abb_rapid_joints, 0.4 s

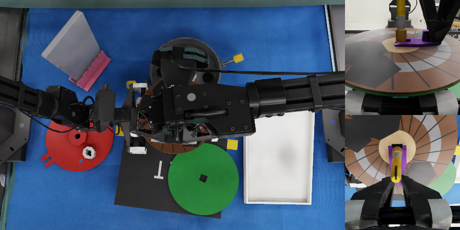R joints 5 24 -19 0 85 97, -45 0 196, 0 0 -100, -6 -100 0, 7. L joints 0 21 50 -1 -79 0, -7 2 139, -1 -100 2, -100 1 1, 7. Camera -141 -7 792, 21 2 -98, 1 -100 -2
T_ROB_R: MoveAbsJ [5.2,23.7,-19.2,-0.5,85.1,96.6], vmax, fine, tool0;
T_ROB_R: g_MoveTo 7.2;
T_ROB_L: MoveAbsJ [-0.4,20.9,50.4,-0.5,-78.6,0.3], vmax, fine, tool0;
T_ROB_L: g_MoveTo 7.2;

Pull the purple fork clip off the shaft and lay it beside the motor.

T_ROB_R: MoveAbsJ [8.3,25.1,-21.2,0.1,86.2,98.3], vmax, fine, tool0;
T_ROB_R: g_MoveTo 0.0;
T_ROB_L: MoveAbsJ [0.1,21.0,50.4,-1.1,-78.4,0.4], vmax, fine, tool0;
T_ROB_L: g_MoveTo 0.0;
